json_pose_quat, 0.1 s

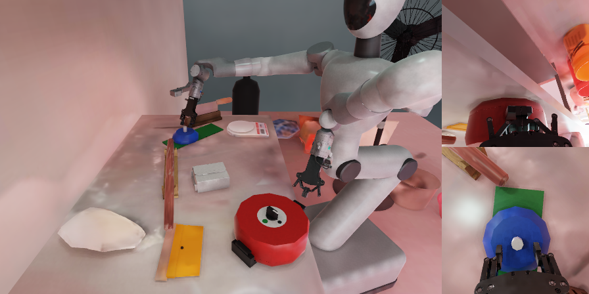R 574 -451 86, 39 26 -88, 55 -83 0, 48. L 295 187 66, 41 29 -87, -58 81 0, 0. Camera 762 745 646, -25 -82 -51, -95 30 -1
{"right": {"position": [0.574, -0.451, 0.086], "rotation": [0.072, -0.929, -0.281, -0.231], "gripper": 0.048}, "left": {"position": [0.295, 0.187, 0.066], "rotation": [0.247, -0.294, 0.920, 0.081], "gripper": 0.000}}

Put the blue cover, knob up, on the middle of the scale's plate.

{"right": {"position": [0.578, -0.448, 0.077], "rotation": [0.073, -0.928, -0.281, -0.232], "gripper": 0.049}, "left": {"position": [0.296, 0.187, 0.066]}}
